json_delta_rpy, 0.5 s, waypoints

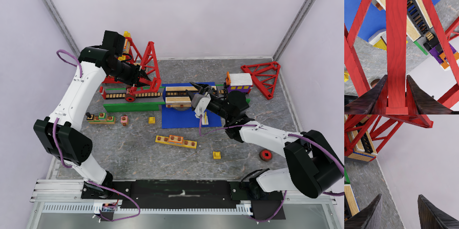R 346 -40 250, 52 85 9, 51 -40 76, 33. L 372 131 259, 39 -36 -85, 77 -38 51, 16. Camera -110 4 850, 49 3 -87, 1 -100 -3

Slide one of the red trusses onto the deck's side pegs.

{"right": {"position": {"x": 2.6, "y": -2.6, "z": 6.6}, "rotation": {"roll": 0.3, "pitch": -1.9, "yaw": -1.6}}, "left": {"position": {"x": -20.8, "y": -80.9, "z": 38.9}, "rotation": {"roll": -12.1, "pitch": -10.5, "yaw": -13.0}, "grip": 0.01}}
